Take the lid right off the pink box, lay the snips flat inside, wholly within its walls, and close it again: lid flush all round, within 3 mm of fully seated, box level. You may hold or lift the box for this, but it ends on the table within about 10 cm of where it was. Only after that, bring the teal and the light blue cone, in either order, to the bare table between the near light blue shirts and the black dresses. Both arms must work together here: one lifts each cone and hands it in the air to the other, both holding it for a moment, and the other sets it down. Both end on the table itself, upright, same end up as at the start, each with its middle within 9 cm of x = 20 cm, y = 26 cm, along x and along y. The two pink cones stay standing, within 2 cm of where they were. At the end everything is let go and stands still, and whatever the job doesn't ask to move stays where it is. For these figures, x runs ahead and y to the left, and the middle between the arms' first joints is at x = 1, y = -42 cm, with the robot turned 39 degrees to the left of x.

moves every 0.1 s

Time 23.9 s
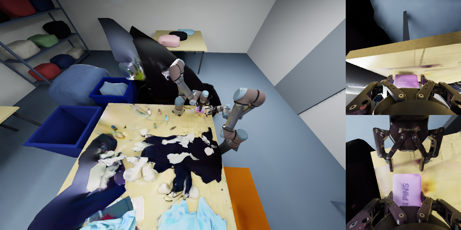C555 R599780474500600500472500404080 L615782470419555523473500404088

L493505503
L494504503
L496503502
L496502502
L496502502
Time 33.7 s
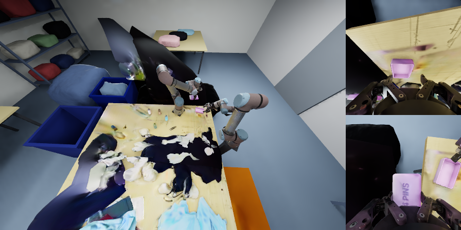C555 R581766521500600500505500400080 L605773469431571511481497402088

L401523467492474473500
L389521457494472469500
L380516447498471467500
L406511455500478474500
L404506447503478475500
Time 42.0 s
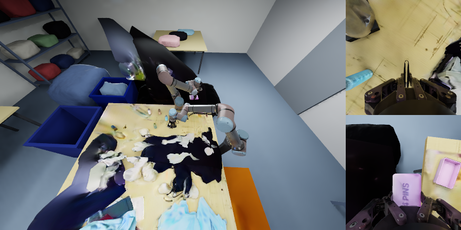C555 R581766521500600500505500400080 L502775403500600500550500414020

L529498537499508500490
L562494573499517500490
L602488608500527500490
L591487593500524500490
L621488604500531500490
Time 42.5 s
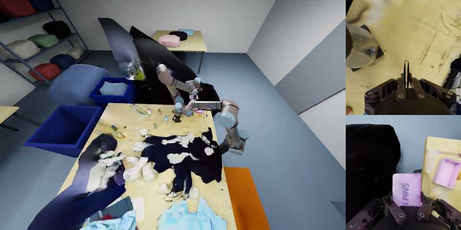C555 R581766521500600500505500400080 L521774424500600499534499406020

L594490575501523500490
L622491581501529500490
L595493558501522500490
L620494560501528500490
L592495543500521501490
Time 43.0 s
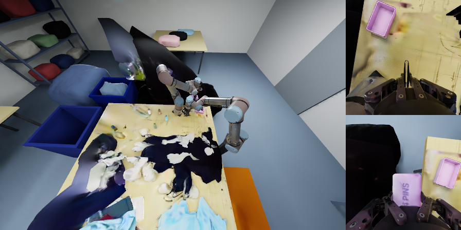C555 R581766521500600500505500400080 L553772445501600500508500400020

L608497541500525501490
L608498533500525501490
L595499525500522501490
L569499517501516500490
L543498509501510500490
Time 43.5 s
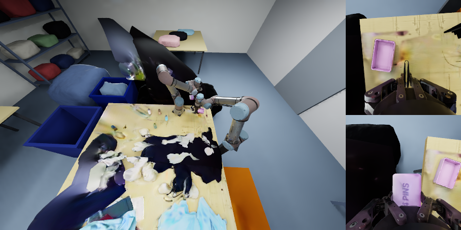C555 R581766521500600500505500400080 L581772455500600499486499401019

L523498505501505500490
L511498503
L505498502
L502498502
L501498501
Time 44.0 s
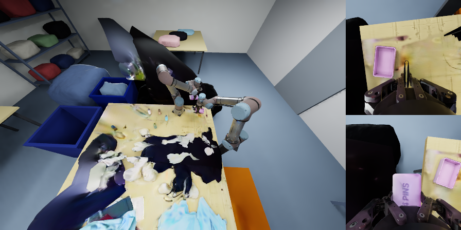C555 R581766521500600500505500400080 L586772455500600500482500402019

L500498501
hold
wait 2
L513504520499503500490
L541512556499509500490
L557517574499512500490
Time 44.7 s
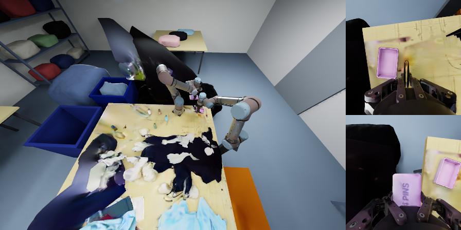C555 R581766521500600500505500400080 L589772460500600500480500402019

L551516565499510500490
L537512547500507500490
L522508526500504500490
L511505513
L505504506
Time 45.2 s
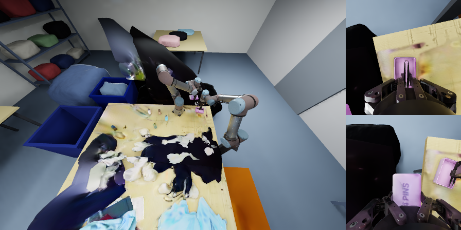C555 R581766521500600500505500400080 L600775474500600500473500404019

L502503503
L501502501
hold
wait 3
L500506500
L500512500
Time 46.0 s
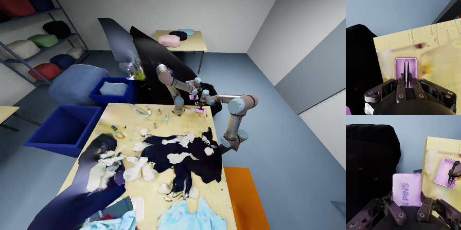C555 R581766521500600500505500400080 L600776475500600500472500404019

L500515501
L501518500
L501519500
L501519500
L501519500
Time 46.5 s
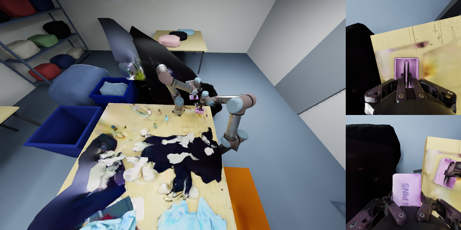C555 R581766521500600500505500400080 L600781475500600500472500404019

L501515500
L501512500
L501510499
L500508499
L500506499
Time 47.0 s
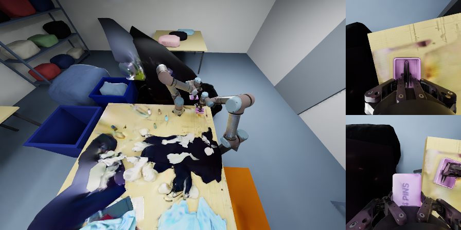C555 R581766521500600500505500400080 L600785475500600500472500404019

L500504499
L500502499500499500517
L500501499500499500517
L501501499500499500517
L501501499500499500517
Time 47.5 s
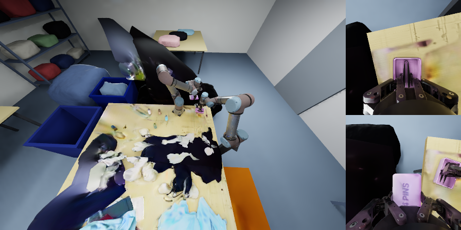C555 R581766521500600500505500400080 L600785475500600500473500404031

L500495500500500500511
L500489500
L500483500
L500477501
L500475502
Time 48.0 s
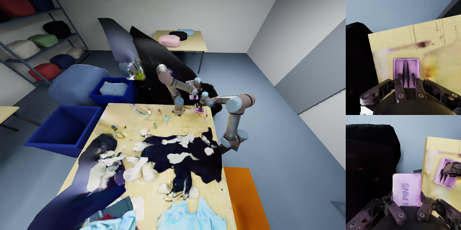C555 R581766521500600500505500400080 L600783474500600500473500404036

L500474501
L500474501500500500530
L500473501500500500530
L500479501500500500530
L500485501500500500530
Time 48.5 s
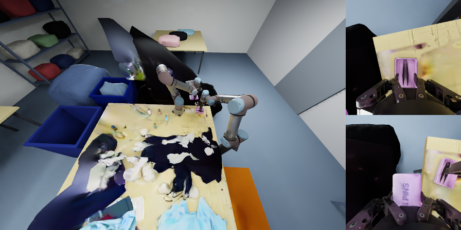C555 R581766521500600500505500400080 L600776474500600499473500404057

L500490501500500501517
L500493502
L500496502
L499498501
hold
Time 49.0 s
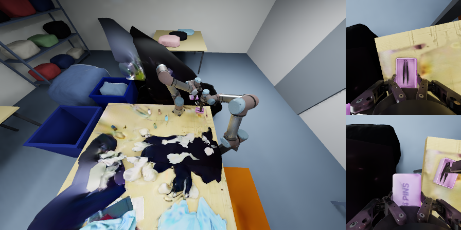C555 R581766521500600500505500400080 L600774475500600499473499404066

hold
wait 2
L493500497501500500500
L473496489504499503500
L443490474508497507500
L407481453512494513500
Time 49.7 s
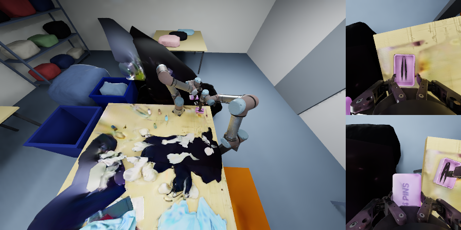C555 R581766521500600500505500400080 L594773473497600503474502403066

L374469426515491520500
L393473434513492517500
L377464407513490523500
L410472426509492518500
L393461394509489524500
